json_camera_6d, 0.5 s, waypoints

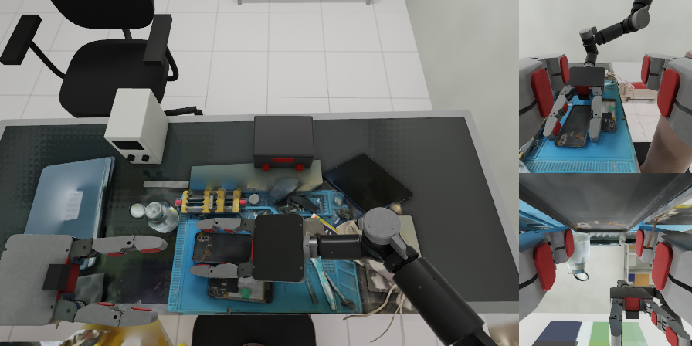R -148 186 698, -94 9 32, -5 91 -41, 91. L -186 189 498, 100 2 3, 0 93 -36, 105. Base. Camera 732, -2 -39 -92
{"right": {"position": [-0.148, 0.186, 0.698], "rotation": [0.332, 0.405, 0.852, -0.053, 0.910, -0.412], "gripper": 0.091}, "left": {"position": [-0.186, 0.189, 0.498], "rotation": [0.039, -0.363, -0.931, -0.004, 0.932, -0.363], "gripper": 0.105}, "base": [0.000, 0.000, 0.000]}

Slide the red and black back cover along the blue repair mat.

{"right": {"position": [-0.147, 0.186, 0.700], "rotation": [0.336, 0.409, 0.848, -0.053, 0.907, -0.417], "gripper": 0.091}, "left": {"position": [-0.186, 0.190, 0.499], "rotation": [0.039, -0.365, -0.930, -0.004, 0.931, -0.365], "gripper": 0.106}, "base": [0.000, 0.000, 0.001]}
